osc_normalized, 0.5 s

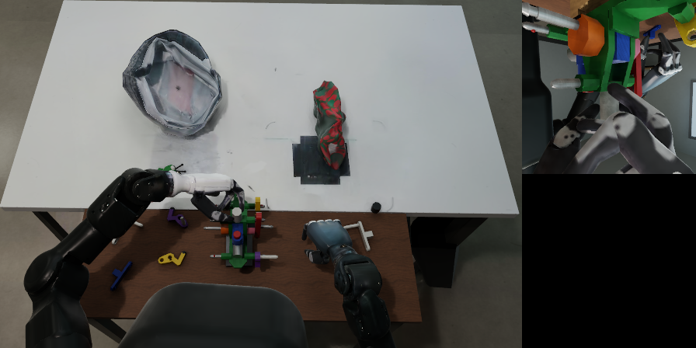R 428 -130 56, -2 73 -68, 96 20 18, 22, tips -74 90 151, -80 135 160, -83 101 130, -110 121 131, -96 103 84. L 445 28 170, -63 -73 -27, 75 -66 1, 20, tips 65 99 154, 69 143 159, 74 111 130, 101 133 132, 88 112 84. Camera 28 -40 1102, 49 2 -87, 5 -100 1

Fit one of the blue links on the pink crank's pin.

[-0.094, -0.241, -0.075, -0.537, -0.145, 0.099, 0.31, 0.000, 0.000, 0.000, 0.000, 0.000, 0.000, 0.000, 0.000, 0.000, 0.000, 0.000, 0.000, 0.000, 0.000, 0.000, -0.003, 0.004, -0.014, 0.017, 0.016, -0.001, 1.00, 0.000, 0.000, 0.000, 0.000, 0.000, 0.000, 0.000, 0.000, 0.000, 0.000, 0.000, 0.000, 0.000, 0.000, 0.000]
